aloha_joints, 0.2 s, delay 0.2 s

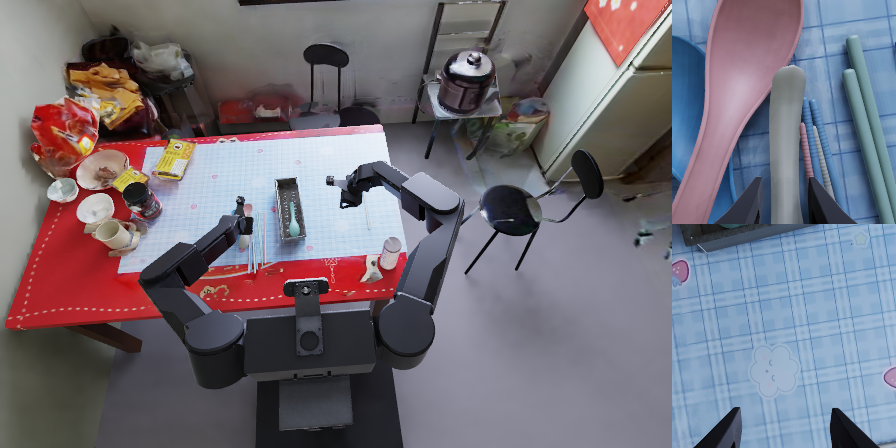R joints -83 29 101 -60 -75 46 42, 550 -122 155, 7 42 -91, 98 -17 0, 43. L joints 53 -39 -77 73 75 25 -44, 557 259 16, 43 -8 -90, -15 -99 1, 22. Camera -181 -47 1259, 50 -3 -87, -8 -100 -1
[0.932, -0.673, -1.343, 1.278, 1.310, 0.441, -0.772, 0.22, -1.449, 0.498, 1.767, -1.048, -1.312, 0.805, 0.731, 0.43]

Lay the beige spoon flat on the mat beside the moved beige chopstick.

[0.926, -0.674, -1.348, 1.270, 1.307, 0.432, -0.770, 0.17, -1.449, 0.498, 1.767, -1.048, -1.312, 0.805, 0.731, 0.45]
